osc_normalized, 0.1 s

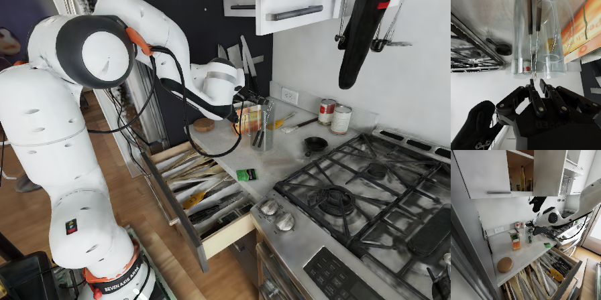R 712 102 215, 84 -21 -50, 26 97 2, 22. Camera 48 -473 588, 50 65 -57, 75 -65 -10

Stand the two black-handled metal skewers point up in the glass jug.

[-0.058, 0.015, 0.071, -0.004, 0.000, 0.004, -0.45]
